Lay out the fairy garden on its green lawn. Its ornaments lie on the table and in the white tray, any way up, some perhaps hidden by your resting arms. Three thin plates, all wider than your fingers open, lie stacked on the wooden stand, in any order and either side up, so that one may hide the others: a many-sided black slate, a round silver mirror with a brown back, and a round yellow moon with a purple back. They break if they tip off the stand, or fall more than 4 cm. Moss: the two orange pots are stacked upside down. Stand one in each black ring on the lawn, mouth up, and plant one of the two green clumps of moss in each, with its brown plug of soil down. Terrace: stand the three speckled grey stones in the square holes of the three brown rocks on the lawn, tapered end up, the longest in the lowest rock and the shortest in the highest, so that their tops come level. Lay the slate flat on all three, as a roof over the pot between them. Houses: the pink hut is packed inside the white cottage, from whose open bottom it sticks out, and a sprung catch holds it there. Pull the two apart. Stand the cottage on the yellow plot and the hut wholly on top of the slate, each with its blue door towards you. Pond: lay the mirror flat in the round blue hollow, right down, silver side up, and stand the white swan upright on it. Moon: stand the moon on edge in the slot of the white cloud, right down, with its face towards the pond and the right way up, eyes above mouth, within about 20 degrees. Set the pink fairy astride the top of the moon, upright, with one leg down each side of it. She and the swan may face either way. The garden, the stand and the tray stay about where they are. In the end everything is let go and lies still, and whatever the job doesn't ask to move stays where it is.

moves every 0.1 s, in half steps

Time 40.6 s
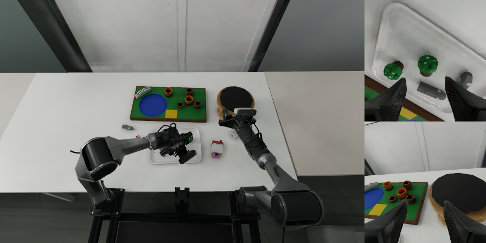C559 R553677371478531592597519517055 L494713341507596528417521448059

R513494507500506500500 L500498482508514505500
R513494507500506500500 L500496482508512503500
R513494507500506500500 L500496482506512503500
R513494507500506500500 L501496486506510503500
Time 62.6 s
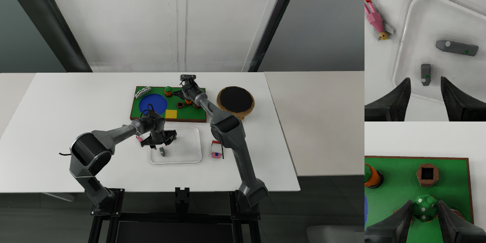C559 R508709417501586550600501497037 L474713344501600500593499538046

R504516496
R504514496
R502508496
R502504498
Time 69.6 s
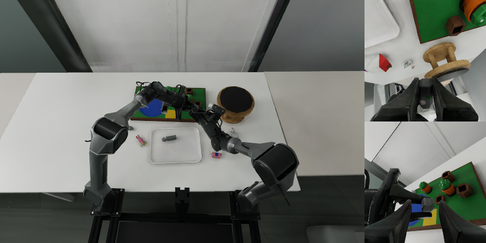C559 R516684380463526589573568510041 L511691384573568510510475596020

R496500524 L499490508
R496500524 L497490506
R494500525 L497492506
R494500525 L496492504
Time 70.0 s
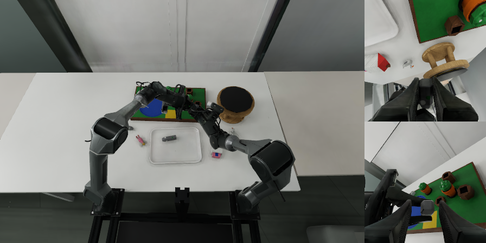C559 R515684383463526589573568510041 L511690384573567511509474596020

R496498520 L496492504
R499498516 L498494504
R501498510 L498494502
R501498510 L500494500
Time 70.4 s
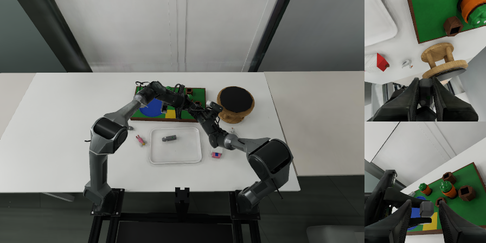C559 R514685384463526589573568510041 L511690385573567511508475596020

R501496508 L500496500
R501496508 L500496500
R501498506 L500496500
R500498504
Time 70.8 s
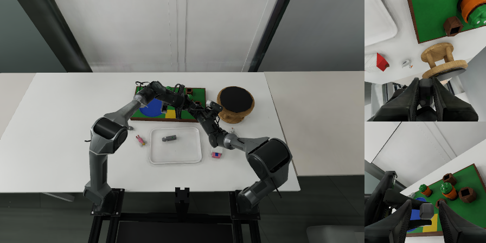C559 R514684384463525590573568511041 L511690385573567511508475596020

hold
hold
hold
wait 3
R500500500502500500468
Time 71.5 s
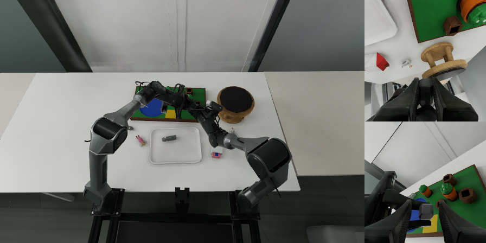C559 R514684385463525590573568511041 L511690385573567512508474596020

R500500500502500500468
R500500500500500500482
R498500498500498500490
R498500498500498500490
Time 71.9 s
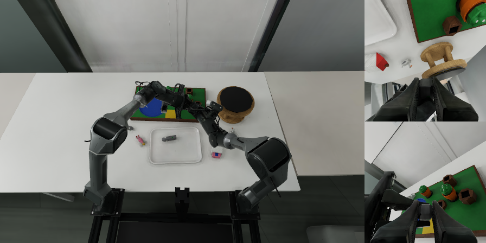C559 R514684385464524590573567511019 L511690385573567512508474596020

R500500498500500500490
L500500498498500500514
L500500498498500500514
L492492497500500500510
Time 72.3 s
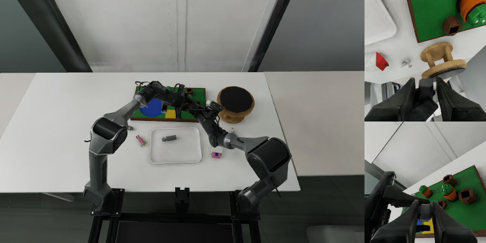C559 R514684385464524590573567512019 L511690385573567512508474596032

L484484495
R500500500 L473478494
L467482491
L469488489498504504500
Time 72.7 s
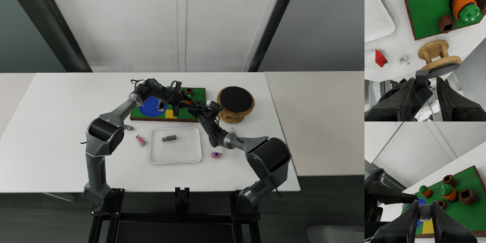C559 R514684385464524590573567512019 L508685385574566514506473596032

R500502502 L473492488498504504500
L481500490498504504500
R501502506498498500490 L481506490501506506512
R499504510496498498490 L479510490503508508512
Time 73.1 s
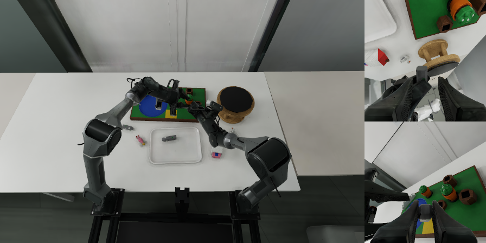C559 R514684385463524590573567512019 L505682385574566514507472596041

R495504512494498499490 L477512488503510510506
R495504516494498499490 L477512488505510510500
R497506516494496499490 L477512488505510510500
R499506512 L483512489503508508500
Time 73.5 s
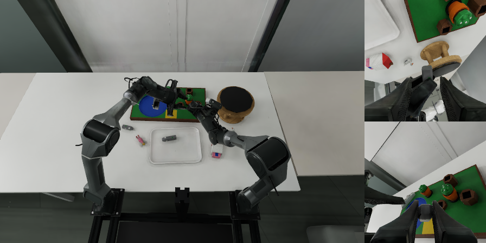C559 R514684387462526589574567512019 L502682384573568513511470595043

R499504508 L487512491501506506500
R500504504 L491512493500504504500
R500502504 L493512493500504504500
R500502504 L494510495
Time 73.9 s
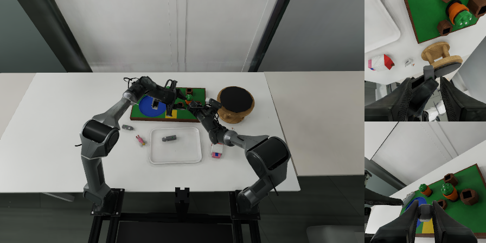C559 R513685387461527588574567512019 L501682384572568513512469594043

R502502504 L495510494
R502502504 L495508494
L496508496
L498504498
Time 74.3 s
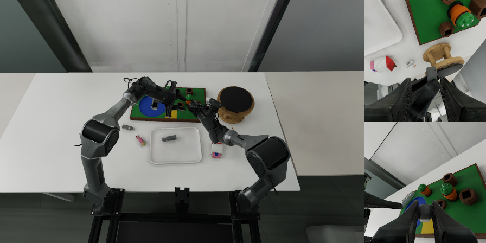C559 R514685388461528588574567511019 L501683383571569512514470594043

hold
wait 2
R497500506500500498490 L492512497509510509500
R495502514498498496490 L481526494518520517500
R496502520495496494490 L475536490522530522500
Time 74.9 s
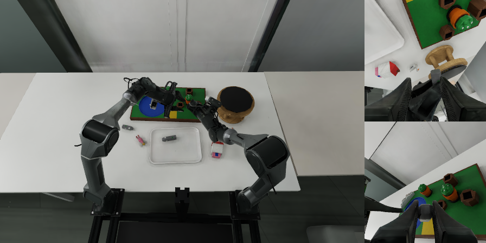C559 R513685389461529588574566511019 L499686383568572511522465591043

R496504522493496493490 L473540488524534524500
R496506524491496493490 L471540488524536526500
R496506524491496493490 L471542488524536526500
R496506526491494491490 L471540488524536524500
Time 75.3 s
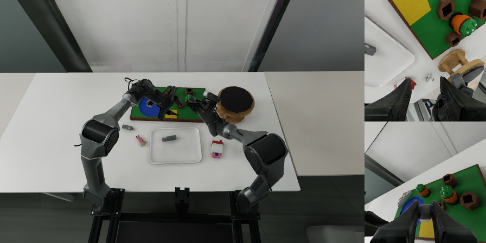C559 R512686394460534585576564510019 L494692381560580509544458579043

R496506528491494491490 L471540488522538524500
R498506528493496489490 L469536489522538524500
R498506528493496489490 L469534491522540524500
R498506528493496487490 L469534489520540524500
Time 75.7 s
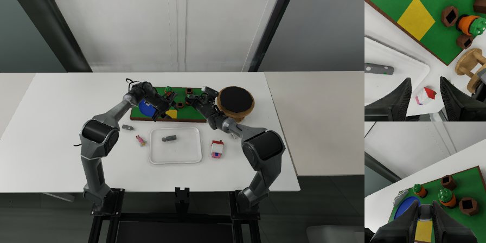C559 R512687399460540583580560510019 L488698380550586507565457562043

R498506528493496487490 L469532489518540523500
R500504528493496487490 L469532489518542523500
R500504526493498489490 L469530489518542523500
R500504526493498489490 L467530489516542523500
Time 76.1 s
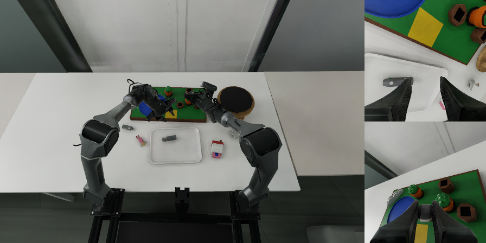C559 R512687404462546580584554509019 L483703378540592505583462541043

R500504526495498486490 L467528489516542523500
R500506524495498486490 L467526489514544523500
R500506524495500486490 L467524491514544523500
R500506524495500486490 L467524491512544523500
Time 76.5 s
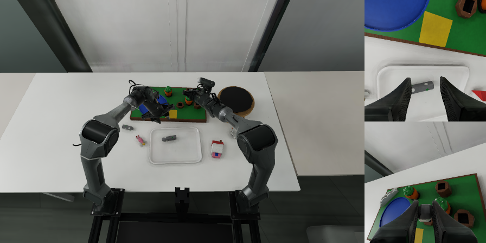C559 R511688408465551578587548508019 L477707376529596504594471517043

R500504524497500486490 L467524491512544523500
R502504524497500486490 L467522491510546521500
R502504524497500484490 L467522491508546521500
R502504524497500484490 L465520493508546521500
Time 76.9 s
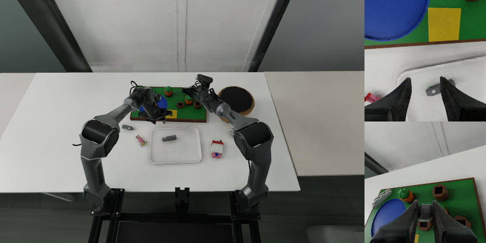C559 R511689412468555577590543507019 L472710375520598503598480494043

R500506522497500484490 L465520493508546521500
R500506522497500486490 L465518493506546522500
R498506520497502486490 L465516493506546522500
R496506520499502486490 L465514493504546522500
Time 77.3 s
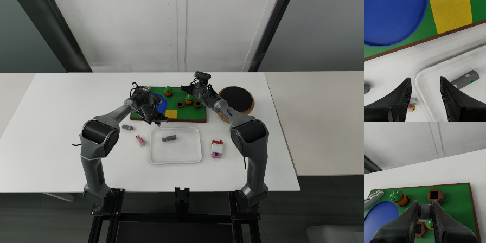C559 R512690417474559577594534506019 L465713374508600503594494466043

R496506518499502486490 L465514493502546522500
R494508519497502486490 L465514495502546522500
R493508517497500486490 L467514495502546522500
R493508517499502486490 L467512495500546522500
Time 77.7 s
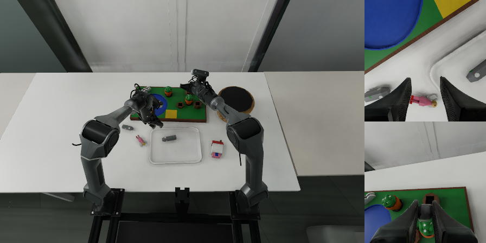C559 R512692421480561576596527504019 L458715373497600503582505443043

R491508517499500486490 L468510497500546522500
R493508517499502486490 L466508497498546522500
R491508517499502486490 L466508497496546522500
R493510517499504486490 L466508497496546522500
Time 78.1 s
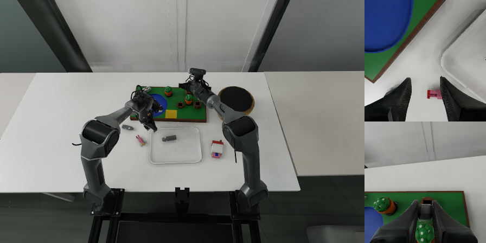C559 R512694425486563576598519503019 L452716372486599504564513424043

R493510517499504486490 L466508497496546522500
R493512515499504488490 L468508497494546521500
R493512515499504488490 L468504499494546521500
R495512512499504488490 L470502501492546521500
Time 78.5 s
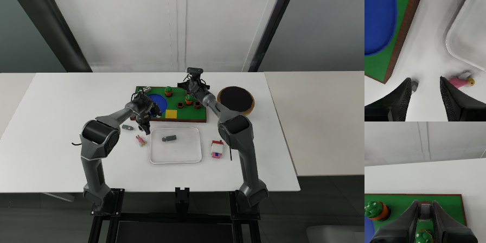C559 R512696428492564576599512500019 L446717372476597506541516410043

R493510511501504488490 L468502501492546523500
R493510509501504490490 L468500501490546523500
R493510509499504492490 L470502501490544523500
R493512509499504492490 L470500501490544523500
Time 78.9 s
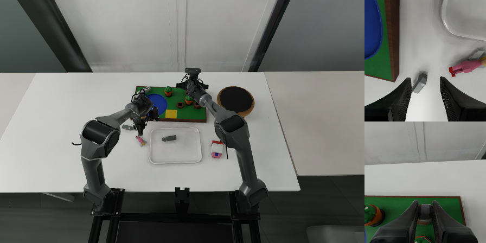C559 R512699431498564577600506498019 L440717372466594509515514402043

R495512508499504490490 L470500501488544523500
R494506505499502492490 L480500500491530517500
R494506501 L484498499491528515500
R494504499 L486500499491526515500
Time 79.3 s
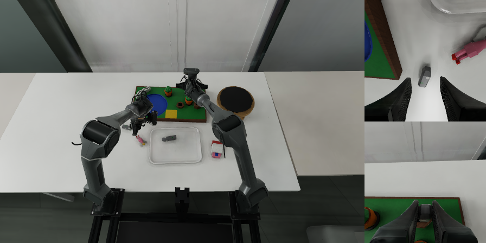C559 R512701432501565576600503496019 L437717373460591511498511401043

R492506499500500496490 L484500499491528515500
R492506499 L484498499491528515500
R490506497 L484498501491526515500
R490506495 L484498503491528515500
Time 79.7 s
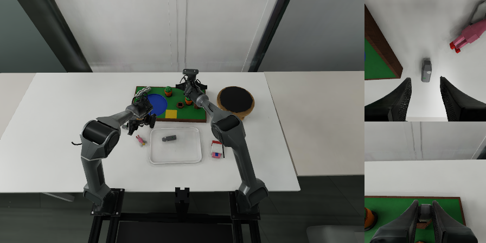C559 R511703433502565576600501496019 L433716373455588513480504402043

R492502495 L488498501493520513500
R492500495 L494500499495512508500
R494500495 L500500498496506504500
R494500495
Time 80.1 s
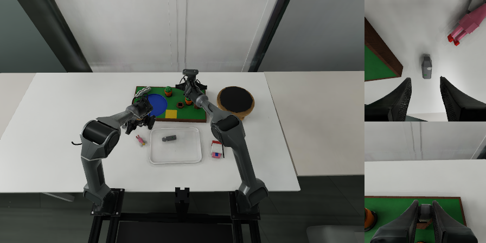C559 R511703433503565576600501496019 L432716373452587514474501404043

R494500495
R492500495
R494500495
R496500496
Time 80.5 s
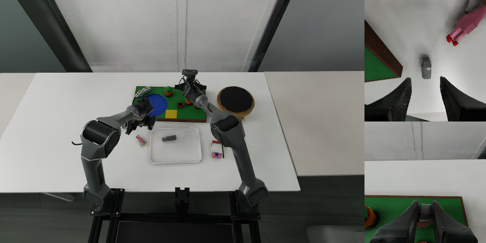C559 R510703432502565576600501497019 L432716373452587514473500404043

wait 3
R500502500
R498506500498500498490
R496510500
R496514500
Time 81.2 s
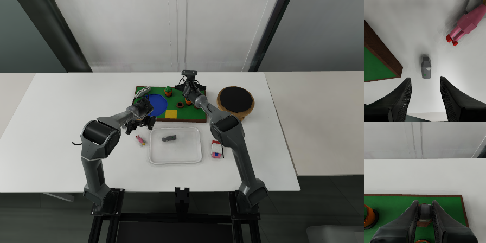C559 R510703432503565576600500496019 L432716373452587514473500404043

R494516501
R494516503498500500490
R496516502
R496516504
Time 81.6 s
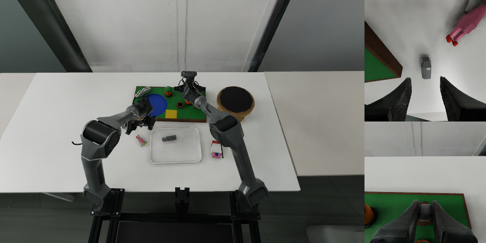C559 R510706432503566575600499496019 L432716373452587514473500404043

R496518504498500500490
R496522504
R496522504
R498520502
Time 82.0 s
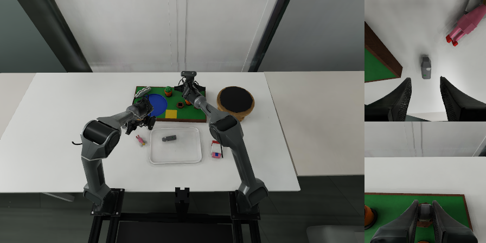C559 R510706432503565576600499496019 L432716373452587514473500404043

R498520502
R498520500
R498520500
R498520500
R500518500
R500514498
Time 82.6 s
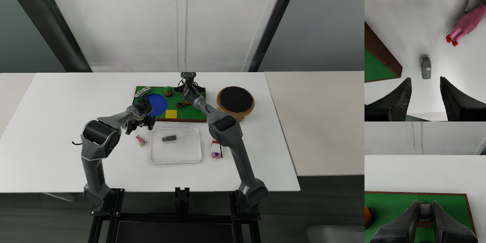C559 R510708433503566575600499497019 L432716373452587514473500404043

hold
hold
hold
R500498498498500500514 L488522503500496500500
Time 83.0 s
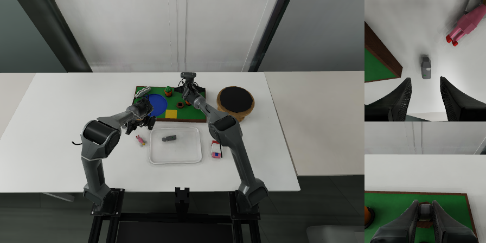C559 R510709433503566575600499497021 L432716373452586514473500404043

R500500498498500500514 L475544508
R500498498500500500510 L469558509500494498500
R500492498 L467560509502494498500
R500492500 L476540504
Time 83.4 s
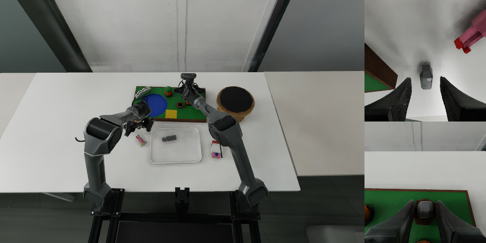C559 R510710432503568574600499496032 L428724374451586512475499403043

R499480492 L484526503
R499468484 L490518503
R497468486 L492512501
R497464488 L494510499
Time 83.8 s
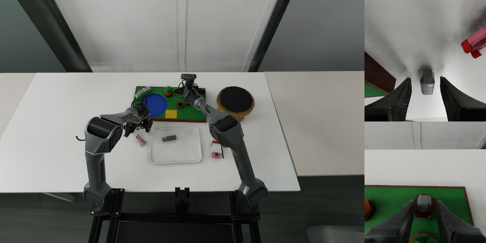C559 R510709429503568573600499496032 L427726375451586513475500403043

R497466488 L496506498
R499468488 L496506498
R501468490 L496506498
R501470490 L496506498
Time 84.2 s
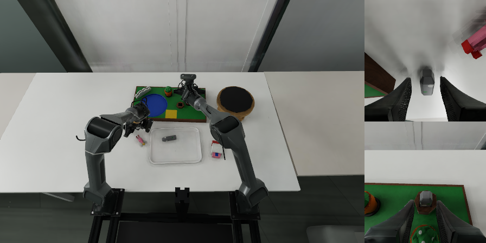C559 R509706426503568573600499497032 L426726375451587513475500403043

R501472490 L496504498
R501472490
R501474494
R502478498
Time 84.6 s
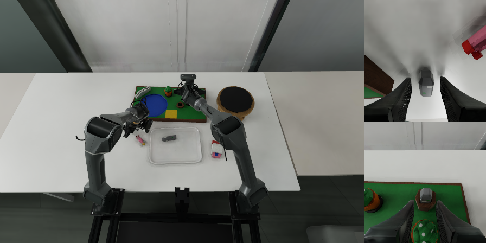C559 R509705425503568573600499497032 L426727375452587513475500403043

R502480500
R502482502
R502482504
R500482504
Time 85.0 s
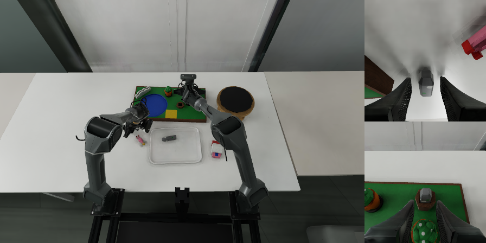C559 R509704424503568574600499497032 L426727375452587513475500403043

R500486504
R500490502
R500494502
R500496502
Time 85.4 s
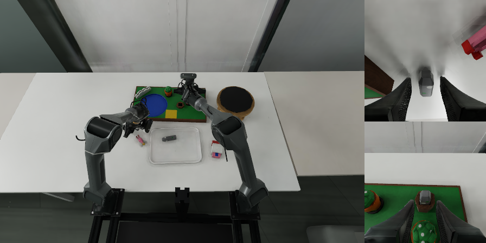C559 R509703425503567574600499497032 L426727375452587513475500403043

hold
hold
L500500500500500500465
L500500500500500500465
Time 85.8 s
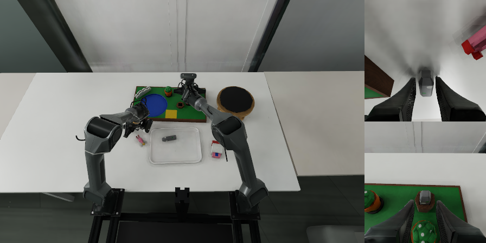C559 R509703425503567574600499497032 L426727375452587513475500403025

L500500500500500500479
L500500500500500500490
L500500500500500500490
L500500500500500500490
R506498495498500498500 L500498500
R511494491 L500494500
R523488482494500499500 L500486500
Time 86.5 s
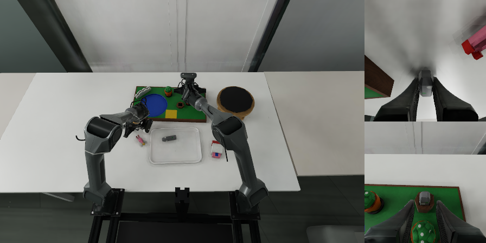C559 R510701424503566575600498497032 L426727375452587513475500403020

R532488475492500499500 L500476500504500498490
R542490470492502497500 L504458502
R544490470492502497500 L506444501504498500490
R544492470492502497500 L523442506510494499490
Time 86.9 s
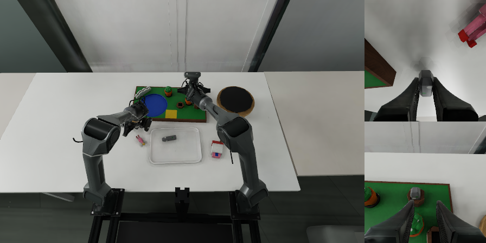C559 R515697420504568573600497497032 L426722375452586514476502403020

R542490470492502497500 L539442513518490498490
R541492468490502497500 L560452519530486493490
R541492468490502497500 L572458524539482491490
R543492468492502499500 L577462527543480486490
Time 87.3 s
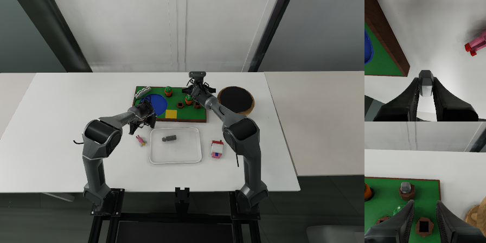C559 R521693416506570571600495497032 L434717377452585522484516403020

R543492468492502499500 L581462531545480484490
R541492468492502499500 L581462535546480480490
R539492468494500499500 L583464535546480476490
R539492466494500499500 L581464535546478474490
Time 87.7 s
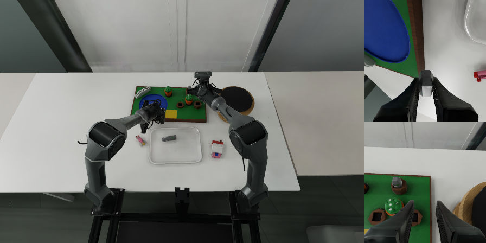C559 R527690411507572569600494496032 L446714381456582536498539408020

R539494468494502501500 L581466533544478472490
R537492469494502501500 L581468531542478470490
R537492469494502501500 L581472531540480470490
R539492468494502501500 L579476529535480469490
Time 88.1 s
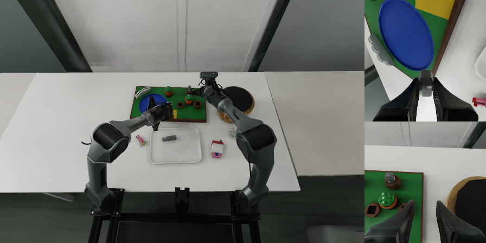C559 R533687407507573568600494496032 L457710385462579548514556418020

R539492468494502501500 L579478529535480467490
R539492468494502501500 L579476529535480465490
R539492468 L579476527533480465490
R539494468 L579476527533480463490
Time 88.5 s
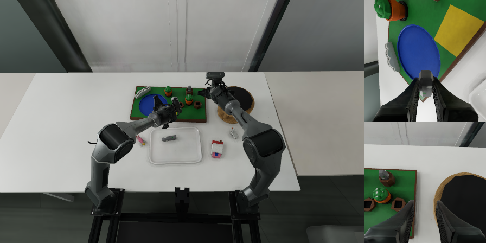C559 R540683402508573567600494495032 L470707390469575559536566434020

R539494466496502500500 L579476527531480461490
R537494467496504502500 L576476525531482459490
R537492469 L576476525529482459490
R537492469 L576476525529482459490
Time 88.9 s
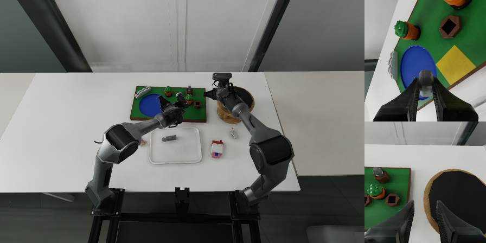C559 R546679398508574567600495494032 L480705394476570567556566450020

R537492469496504502500 L578476525526482458490
R537494469 L576476523524482456490
R537494469 L576476523524484456490
R537494469498504502500 L576476523524484456490
